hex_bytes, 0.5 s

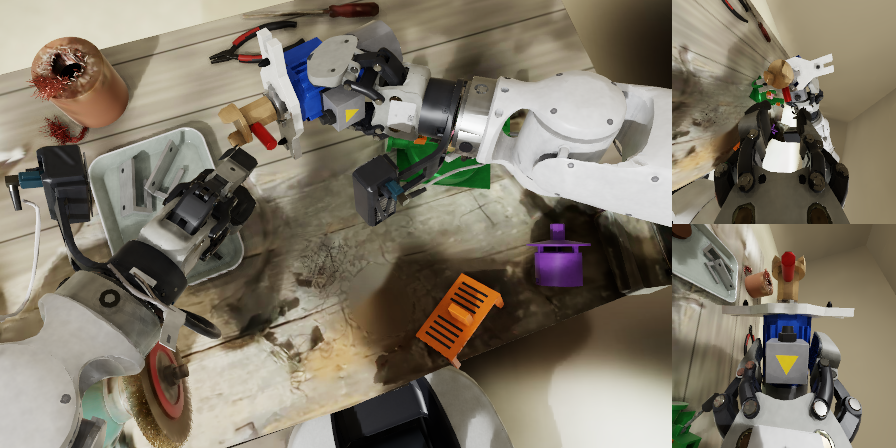R 1 449 246, -94 20 28, -12 -95 28, 65. L -74 414 135, 44 42 79, 34 -89 29, 33. Camera 703, 4 98 21, 100 -4 0

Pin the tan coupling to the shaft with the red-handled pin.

6697C2693A845D94CBCCD7EC7289FB84C76EC89A5A
